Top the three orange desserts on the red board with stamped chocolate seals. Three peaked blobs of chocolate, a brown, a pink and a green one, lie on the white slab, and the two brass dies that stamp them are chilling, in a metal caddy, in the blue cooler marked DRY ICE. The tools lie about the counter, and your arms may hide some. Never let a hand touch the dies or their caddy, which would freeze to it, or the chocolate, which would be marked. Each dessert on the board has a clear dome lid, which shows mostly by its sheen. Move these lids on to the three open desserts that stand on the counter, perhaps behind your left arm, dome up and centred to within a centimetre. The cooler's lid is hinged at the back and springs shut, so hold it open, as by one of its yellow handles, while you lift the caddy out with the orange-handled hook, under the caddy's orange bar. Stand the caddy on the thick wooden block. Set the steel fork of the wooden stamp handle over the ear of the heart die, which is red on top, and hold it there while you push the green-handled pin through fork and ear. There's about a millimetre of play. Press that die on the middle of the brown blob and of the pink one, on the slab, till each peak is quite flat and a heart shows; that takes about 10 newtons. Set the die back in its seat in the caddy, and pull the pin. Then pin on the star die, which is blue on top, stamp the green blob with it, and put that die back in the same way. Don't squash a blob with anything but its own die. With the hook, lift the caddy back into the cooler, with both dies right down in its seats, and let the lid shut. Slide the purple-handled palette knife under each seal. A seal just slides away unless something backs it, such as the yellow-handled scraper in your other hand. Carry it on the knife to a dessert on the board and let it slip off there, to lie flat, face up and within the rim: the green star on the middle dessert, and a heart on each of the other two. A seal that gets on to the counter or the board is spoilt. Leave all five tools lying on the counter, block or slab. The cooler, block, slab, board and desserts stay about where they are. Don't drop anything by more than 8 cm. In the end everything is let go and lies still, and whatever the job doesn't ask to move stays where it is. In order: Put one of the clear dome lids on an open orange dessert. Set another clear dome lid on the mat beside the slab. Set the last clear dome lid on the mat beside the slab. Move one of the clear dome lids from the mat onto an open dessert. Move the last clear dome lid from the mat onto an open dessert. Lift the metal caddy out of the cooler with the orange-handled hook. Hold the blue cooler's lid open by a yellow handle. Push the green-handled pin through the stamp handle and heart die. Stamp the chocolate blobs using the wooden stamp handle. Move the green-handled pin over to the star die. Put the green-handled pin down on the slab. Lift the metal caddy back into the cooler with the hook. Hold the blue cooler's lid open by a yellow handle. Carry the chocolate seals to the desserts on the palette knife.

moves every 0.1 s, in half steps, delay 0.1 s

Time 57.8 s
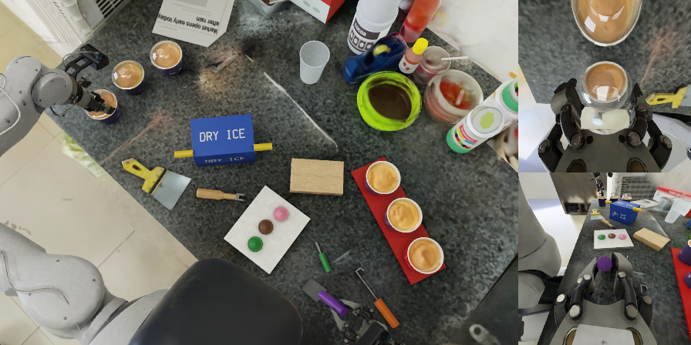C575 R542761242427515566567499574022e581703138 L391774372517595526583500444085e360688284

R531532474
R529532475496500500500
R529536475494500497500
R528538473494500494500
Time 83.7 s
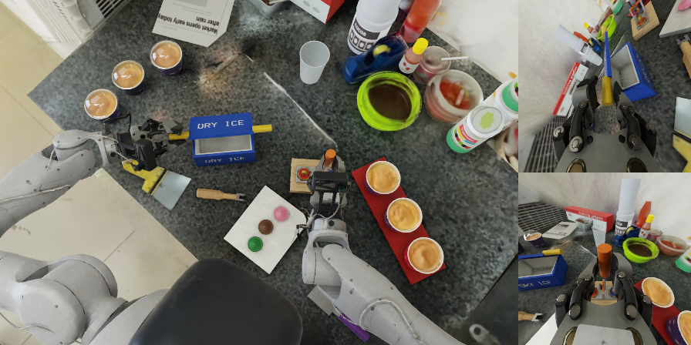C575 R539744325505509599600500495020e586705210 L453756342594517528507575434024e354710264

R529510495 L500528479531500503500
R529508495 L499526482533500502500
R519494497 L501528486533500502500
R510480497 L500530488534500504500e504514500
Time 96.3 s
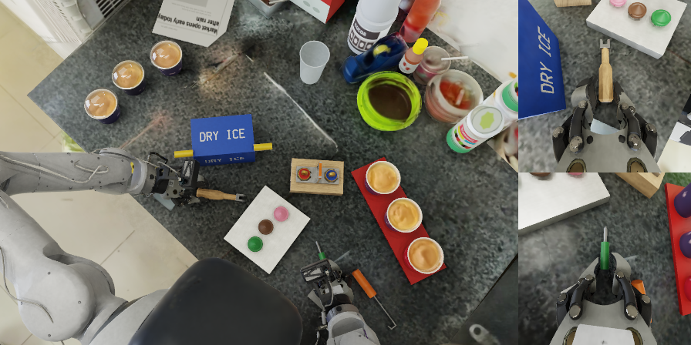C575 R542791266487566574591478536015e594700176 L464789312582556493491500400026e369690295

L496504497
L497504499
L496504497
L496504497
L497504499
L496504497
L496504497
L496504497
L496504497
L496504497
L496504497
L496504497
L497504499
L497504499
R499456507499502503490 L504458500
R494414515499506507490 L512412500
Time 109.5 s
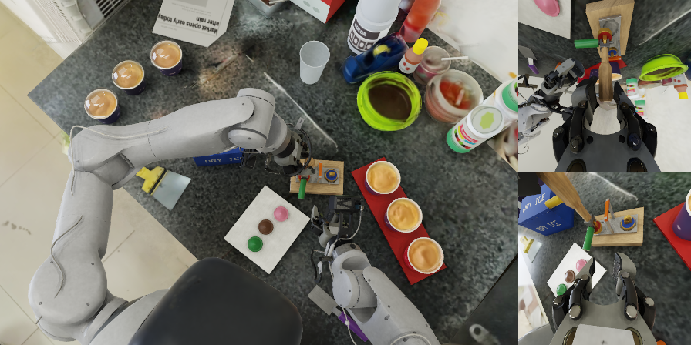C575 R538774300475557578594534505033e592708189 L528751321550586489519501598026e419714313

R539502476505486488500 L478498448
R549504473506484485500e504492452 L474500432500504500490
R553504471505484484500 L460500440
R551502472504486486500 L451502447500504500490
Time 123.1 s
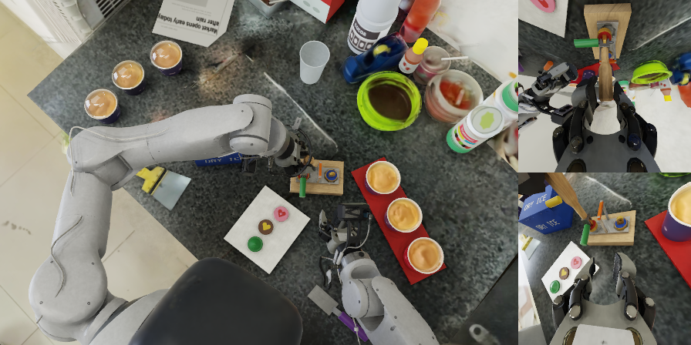C575 R540775299475553581594534507033e592710184 L527754324551586496506501600026e418715313

R470498512499506507500 L506496503
R474500514498508508500 L506492499
R471498514499506510500 L506492499
R476498511499504507500 L506492499
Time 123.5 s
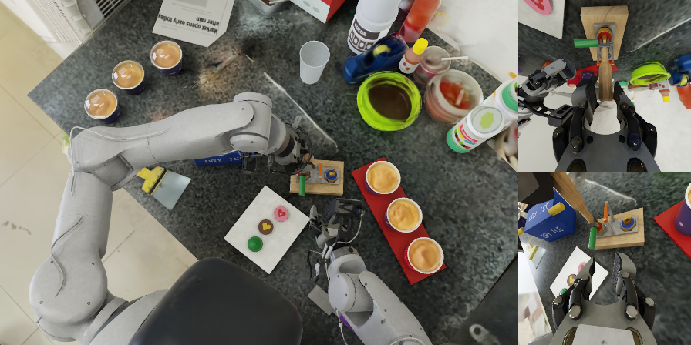C575 R535775301477552582592540500033e591713188 L527755325550586496506501600026e419715313

R482500508500504504500 L506492499
R485500506500504504500 L507492501
R485500506498504505500 L506492499
R486498508 L504494500
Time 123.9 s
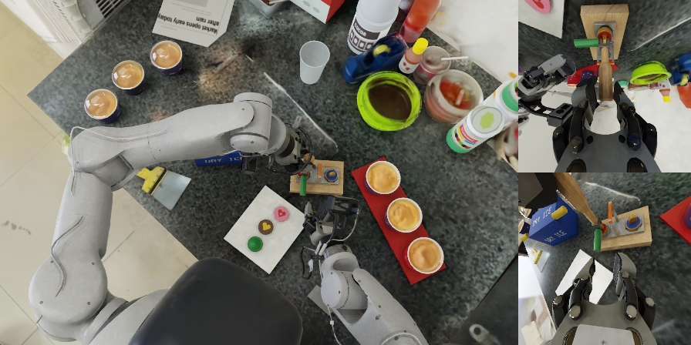C575 R532775303478552583590543497033e590715190 L528754325551586496506501600026e419715313

R486498508500502504500 L503494501
R489500506 L503494501
R493500504 L503494501
R496500502 L503494501
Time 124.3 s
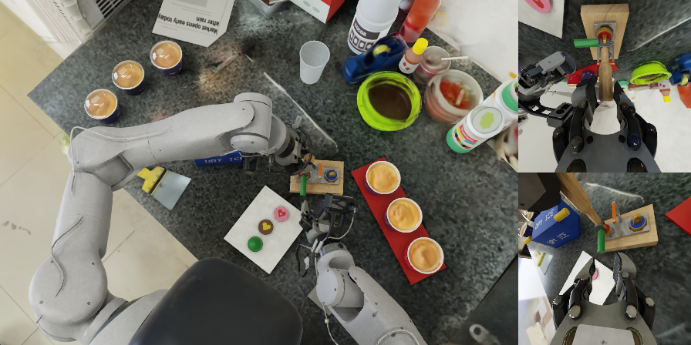C575 R530775304478552583589545495033e590716192 L528754325551586496506501600026e419715313

L503494501
L503496501
L503496501
hold
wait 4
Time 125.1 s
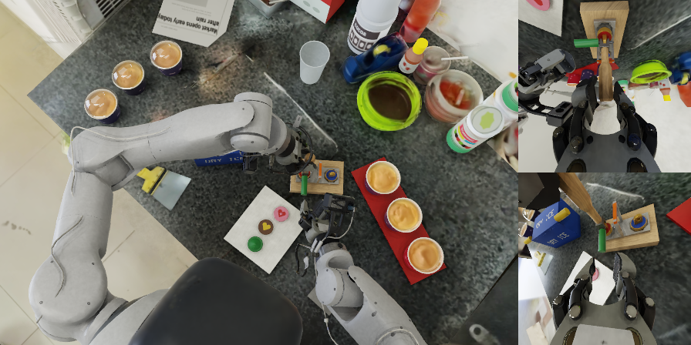C575 R530775304478551583589545495033e589717192 L528754325551586496506501600026e419715313

hold
R498502505 L498504501
R498506508 L496508502
R497508511 L496514502
R497508511 L496516500
R496508514 L496518500
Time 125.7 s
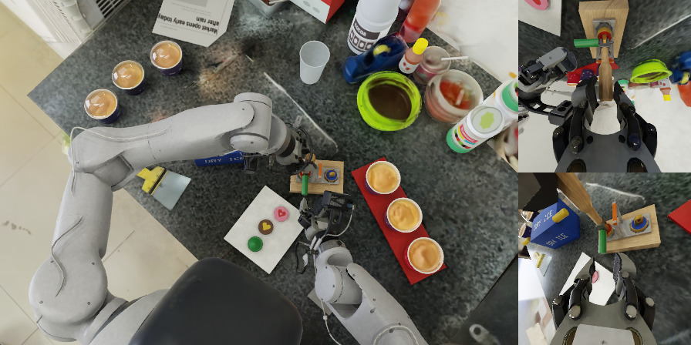C575 R530776305478552583589545495033e589717194 L528754325552585496506501600026e419715313

R494510519 L496518502
R492514523 L496512500
R492514523 L497508499
R494512517 L497506499
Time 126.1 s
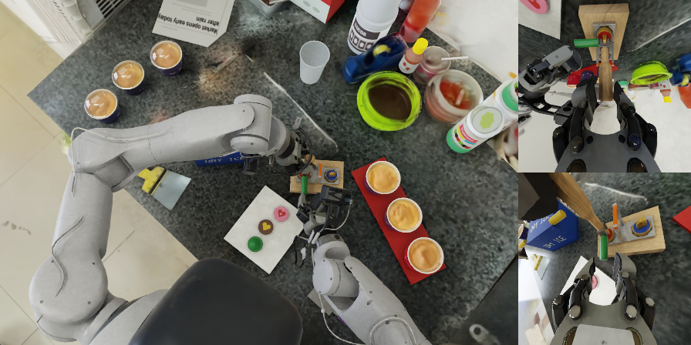C575 R529778309478552583589545495033e588719197 L528756325552585496506501600026e419716312

R496506509 L497506499
R496504509 L497506499e497512495
R497506511 L497506499e497512495
R497506511 L499504498
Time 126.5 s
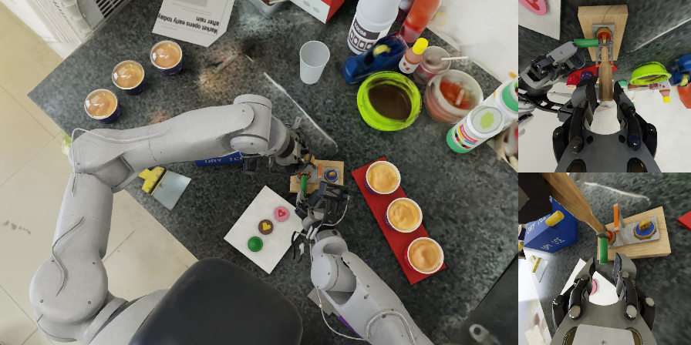C575 R528780312478551583589545495033e586720200 L528756326552586496506501600026e419717312

R496506509
R496506509
R496506509 L497504499
R498504505 L497504499
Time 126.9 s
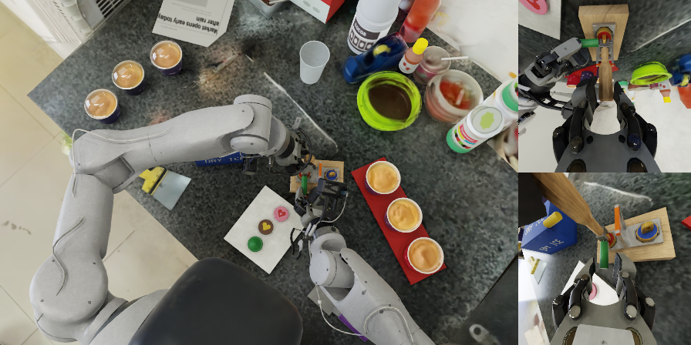C575 R528781314478552583589545495033e585721202 L528756325552585496506501600026e419717312

R499500503498500501466
R498500501498502501466
R498500501500500500479
R500498500500500500484
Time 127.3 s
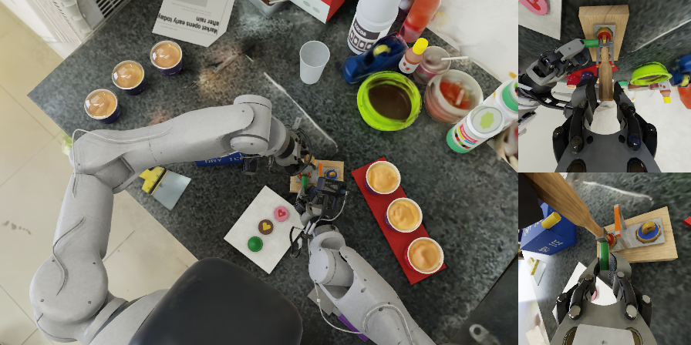C575 R527781314478552583589546494017e585721202 L528757325552585496506501600026e419717312

R500500500500500500484
R500500500500500500484
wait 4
R499498487
R498498471
R500500463
R500502463
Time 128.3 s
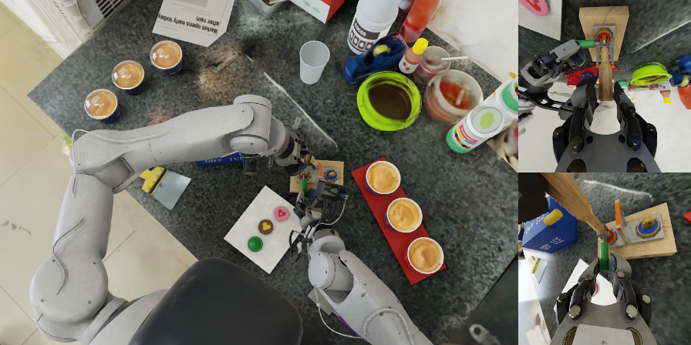C575 R527781311478552583589546495017e586721200 L528757325552586496506501600026e419717312

R500502463
R499502462
R525506459500496500490
R552508458500492500490
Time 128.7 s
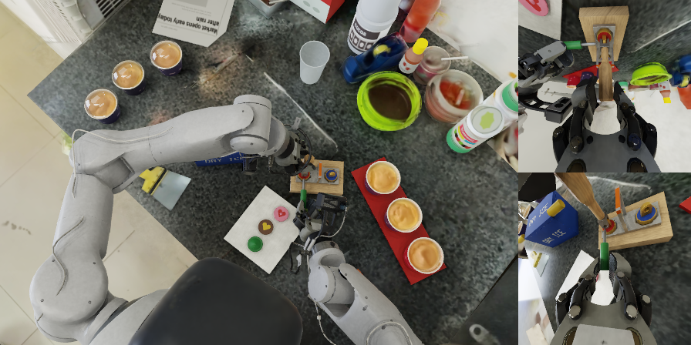C575 R527781304477551583589546496016e588720194 L528757325552586496506501600026e419717312

R556508469
R560504485499494498490 L500488500
R564502492497486499490 L500476500
R590504498498490496490 L503466501
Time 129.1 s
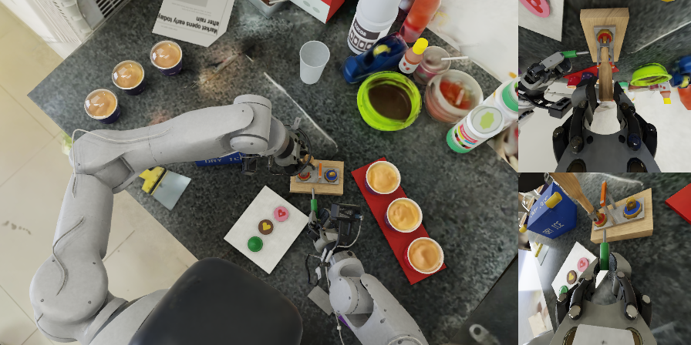C575 R536781299470551581588547503016e591716186 L527756325551586496506502600026e419717312

R562500500e503496476 L503474501
R539504513499498498490e498506496 L504458500
R521504525500496500490 L504434500
R523502529499496498490 L507426501
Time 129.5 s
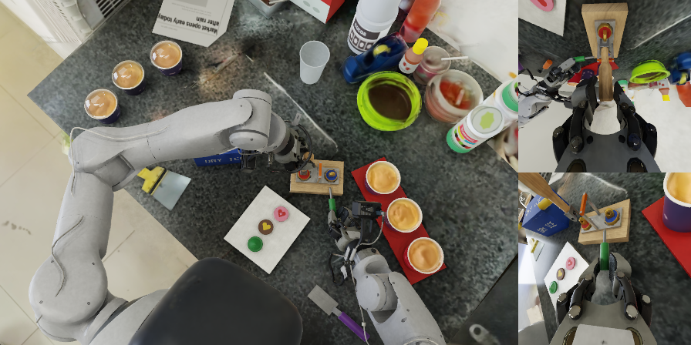C575 R547782300467552579588546507016e591714183 L527750325550586496506502600026e420715313

R510500518 L538454498503492496490
R505498509 L565476494501484497490
L569486489499486498490
L561500494502486499490
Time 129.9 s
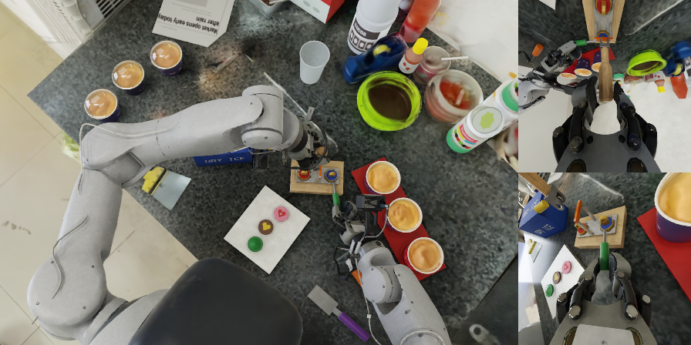C575 R549782303466552578589546508016e591714186 L535742325552586500498501600026e427712314

L553512496502488499490
L544516492500492500490
L531510494500494500490
L516512496
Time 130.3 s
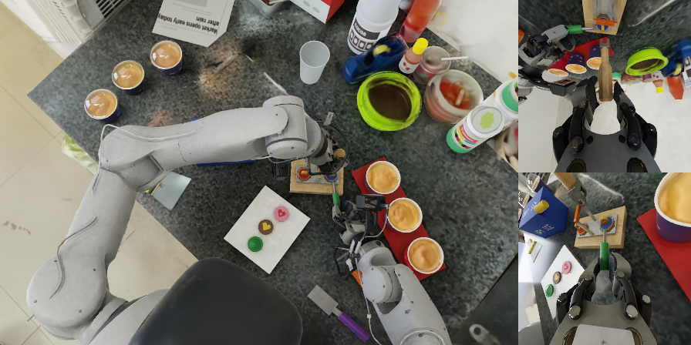C575 R549782303466552578589546508016e591714186 L545744324552586505490501599026e436712312

L506518499
L502520499
L502518499
L502514499
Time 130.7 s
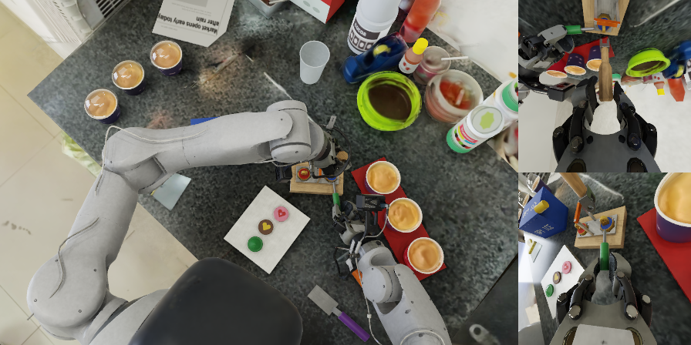C575 R549782303466552578589546508016e591714186 L546747324552585505489500599026e437713312

L502512499
L502512499
L502512499
L500512500
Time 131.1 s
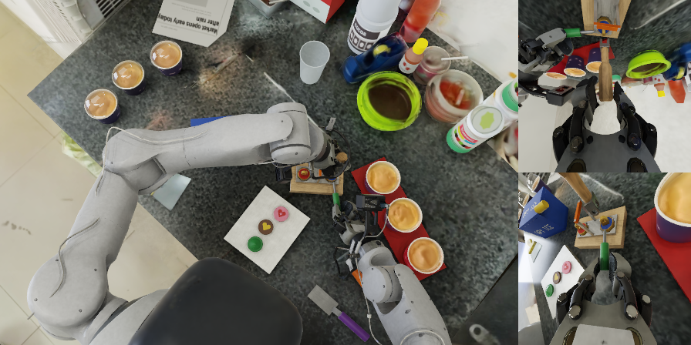C575 R549782303466552578589546508016e591714186 L546750324552585505489500599026e436714311

L500506500e496494502
Le497492504
hold
L503496501
